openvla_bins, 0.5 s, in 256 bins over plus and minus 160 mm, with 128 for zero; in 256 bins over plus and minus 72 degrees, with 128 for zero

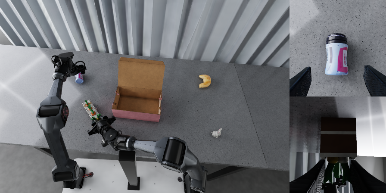R -247 122 833, -54 -28 79, -80 47 -38, 34. L -420 -143 964, -19 6 98, 95 -25 20, 71. Camera 834, 3 -56 -83

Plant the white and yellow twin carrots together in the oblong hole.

129 126 125 128 128 128 88 128 128 128 128 128 128 184
